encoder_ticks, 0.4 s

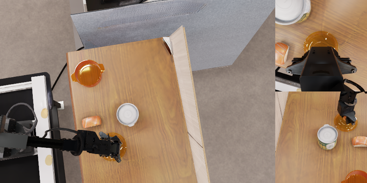R joints -12 9 31 -1 47 -40, 284 -59 29, 2 -2 -100, 46 -89 2, 24. Camera 364 -52 915, 2 17 -99, 99 -12 0
1910,2149,2395,2042,2583,1596,24

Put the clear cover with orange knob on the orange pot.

1909,2124,2373,2043,2634,1593,0
